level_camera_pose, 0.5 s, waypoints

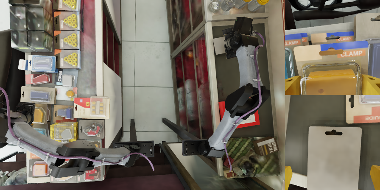R 517 900 277, 35 90 24, 25 16 -95, 92. L -452 818 -84, -25 97 4, 9 -1 100, 64. Camera 974, 6 100 1, 100 -6 0
R629725319535590524525516405092 L387704229475597504509499600064

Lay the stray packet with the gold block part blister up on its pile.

R635727319536590523522516404093 L384708231475597504509499600042
